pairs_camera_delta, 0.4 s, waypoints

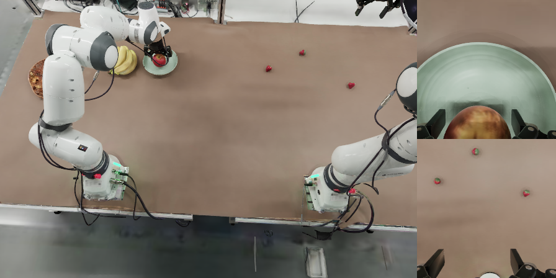R 599 -459 882, -4 47 88, 99 10 0, 84. L -277 -452 1358, -2 38 93, 100 5 0, 84. Camera 1120, 1 -37 -93

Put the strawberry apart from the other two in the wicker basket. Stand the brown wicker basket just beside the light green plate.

R: grip=+1 | L: position x=-4 y=-20 z=-58 rotation rx=+0.5 ry=+0.6 rz=-1.6 grip=+1
